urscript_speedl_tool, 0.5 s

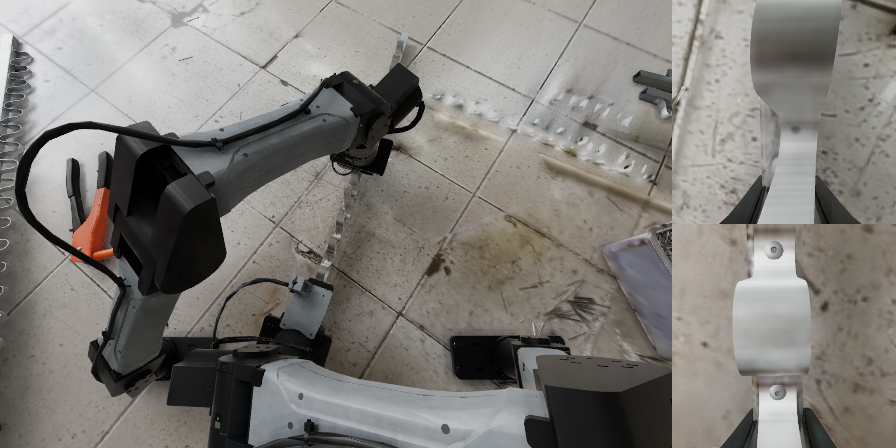R -62 507 -28, 7 96 27, 95 2 -31, 19. L 46 514 299, 7 96 28, 95 2 -31, 19. Camera 547, -1 95 30, 100 1 0

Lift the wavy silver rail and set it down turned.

speedl(in_tool([-0.011, 0.001, 0.035, 0.00, 0.00, 0.00]), a=5) # right
rq_move(223) # right
speedl(in_tool([-0.015, -0.001, 0.035, 0.00, 0.00, 0.00]), a=5) # left
rq_move(224) # left
